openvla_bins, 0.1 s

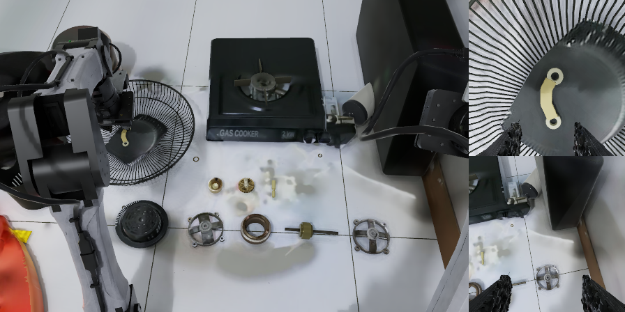R 269 -39 511, 17 -12 98, 97 21 -14, 52. L -259 -67 909, -1 40 91, 100 -4 3, 39. Camera 779, 0 -56 -83

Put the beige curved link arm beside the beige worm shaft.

128 128 128 128 128 128 140 128 129 131 128 128 128 107
